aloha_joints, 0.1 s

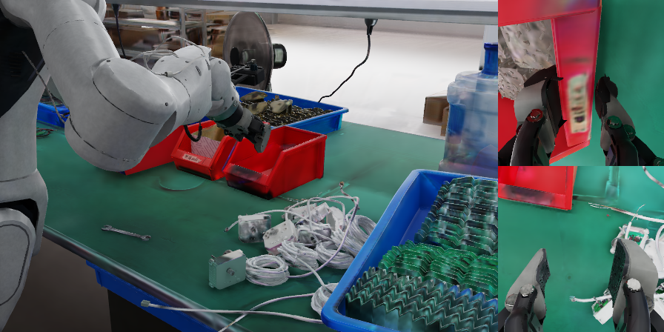R joints -122 -30 110 -136 -35 23 41, 382 -319 191, 76 11 -64, 14 -99 0, 56. L joints 54 -43 -28 -113 72 -26 -67, 369 182 51, 37 -5 -93, -93 -2 -37, 27. Camera -477 -1029 525, 72 61 -33, 64 -77 0
[0.935, -0.756, -0.480, -1.975, 1.260, -0.455, -1.174, 0.23, -2.135, -0.530, 1.913, -2.369, -0.607, 0.397, 0.713, 0.47]

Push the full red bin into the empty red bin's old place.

[0.903, -0.777, -0.492, -1.923, 1.255, -0.480, -1.158, 0.00, -2.135, -0.530, 1.913, -2.369, -0.607, 0.397, 0.713, 0.47]
